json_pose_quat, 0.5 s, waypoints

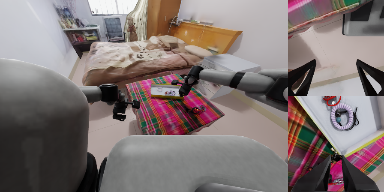R 522 -259 64, 16 -4 -99, 79 -60 15, 24. L 334 181 80, -4 -1 -100, -100 -1 4, 89. Base. Camera 68 57 535, 68 -1 -73, 0 -100 1
{"right": {"position": [0.522, -0.259, 0.064], "rotation": [0.051, 0.892, 0.445, 0.062], "gripper": 0.024}, "left": {"position": [0.334, 0.181, 0.080], "rotation": [0.016, 0.711, -0.703, -0.011], "gripper": 0.089}, "base": [0.000, 0.000, 0.000]}

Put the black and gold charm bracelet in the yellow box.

{"right": {"position": [0.577, -0.264, 0.044], "rotation": [0.084, 0.872, 0.471, 0.105], "gripper": 0.000}, "left": {"position": [0.334, 0.182, 0.081], "rotation": [0.018, 0.712, -0.702, -0.013]}}
